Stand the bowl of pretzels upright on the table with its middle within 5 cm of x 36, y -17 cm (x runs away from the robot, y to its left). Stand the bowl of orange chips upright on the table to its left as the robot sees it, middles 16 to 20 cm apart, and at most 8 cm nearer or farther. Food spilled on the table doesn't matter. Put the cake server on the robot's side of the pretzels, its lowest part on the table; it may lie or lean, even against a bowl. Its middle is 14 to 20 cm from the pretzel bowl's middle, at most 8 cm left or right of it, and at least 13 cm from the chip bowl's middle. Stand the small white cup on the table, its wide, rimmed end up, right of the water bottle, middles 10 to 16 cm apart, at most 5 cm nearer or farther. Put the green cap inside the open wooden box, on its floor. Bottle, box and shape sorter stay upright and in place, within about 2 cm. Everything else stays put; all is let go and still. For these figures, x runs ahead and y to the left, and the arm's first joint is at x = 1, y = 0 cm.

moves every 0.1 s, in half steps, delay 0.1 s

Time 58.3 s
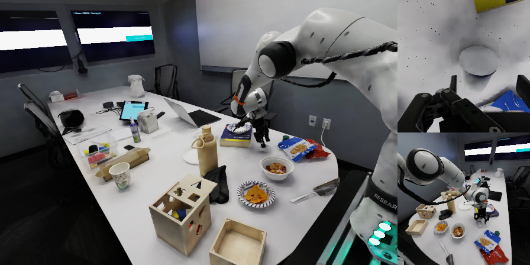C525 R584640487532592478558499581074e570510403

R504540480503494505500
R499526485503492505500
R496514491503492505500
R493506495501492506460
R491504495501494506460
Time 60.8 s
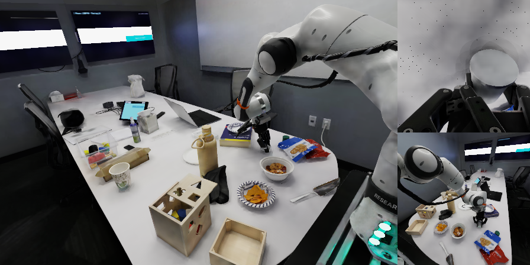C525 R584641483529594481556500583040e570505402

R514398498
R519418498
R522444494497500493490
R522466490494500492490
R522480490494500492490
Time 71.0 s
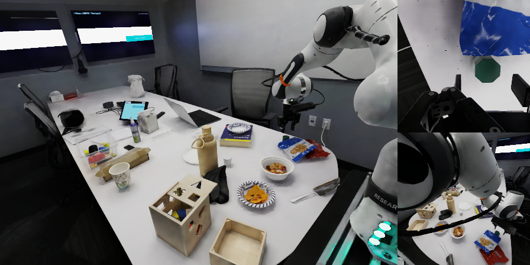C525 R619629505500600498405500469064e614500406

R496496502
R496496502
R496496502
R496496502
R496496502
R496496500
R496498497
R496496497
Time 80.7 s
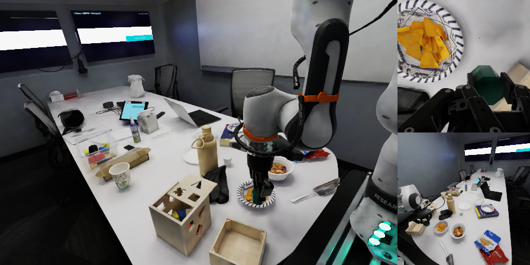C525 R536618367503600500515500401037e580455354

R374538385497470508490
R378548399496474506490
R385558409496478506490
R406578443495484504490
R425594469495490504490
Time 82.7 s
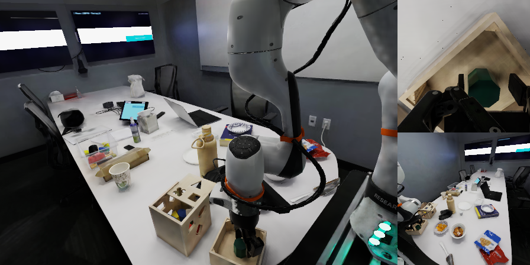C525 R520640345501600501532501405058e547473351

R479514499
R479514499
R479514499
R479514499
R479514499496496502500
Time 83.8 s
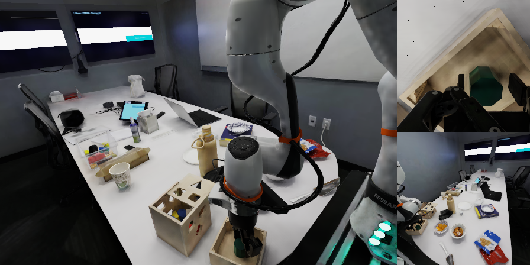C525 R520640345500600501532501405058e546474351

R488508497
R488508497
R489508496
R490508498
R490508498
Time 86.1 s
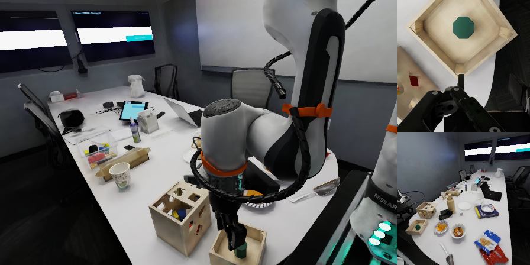C525 R507614334499600498533498405058e571456346

R506490508
R504490509
R504490509
R504490509
R504490509
R504490509
R504490509
R503492507
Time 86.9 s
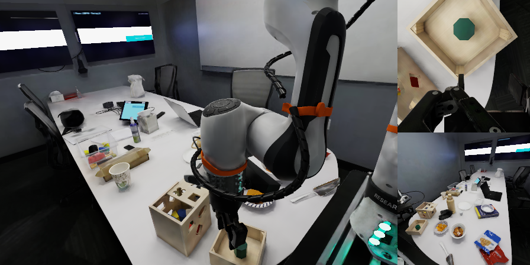C525 R507613334500600498533499406058e572456346

R502494504
hold
hold
hold
hold
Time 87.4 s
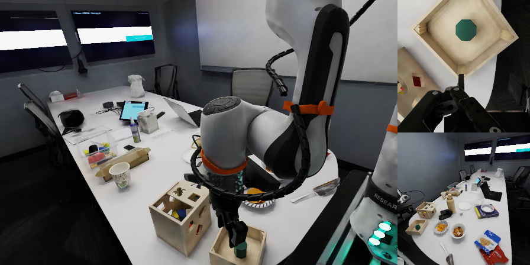C525 R508612335500600499534499406058e572455345

hold
hold
hold
hold
hold
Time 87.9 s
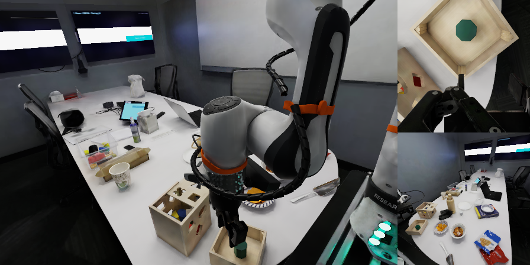C525 R508612335500600499534499406058e573455345

hold
hold
hold
hold
hold
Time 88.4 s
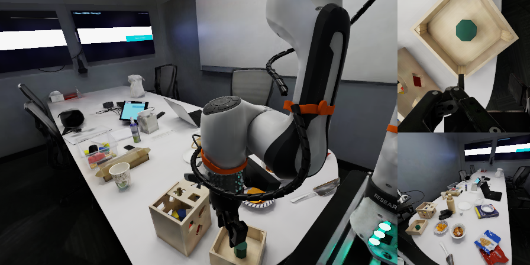C525 R508612335500600499534499406058e573455345

done
